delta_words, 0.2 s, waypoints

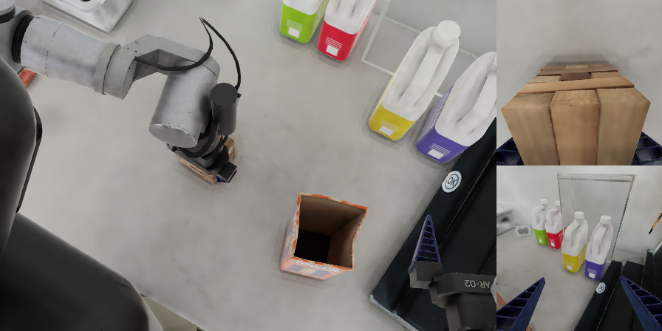R 293 597 106, 8 26 96, 100 -4 -7, 103. L -91 833 260, 0 100 0, 83 0 -55, 87. Camera 852, 0 95 30, 100 0 0

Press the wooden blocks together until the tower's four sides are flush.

L right 7 up 39 away 10 open 1
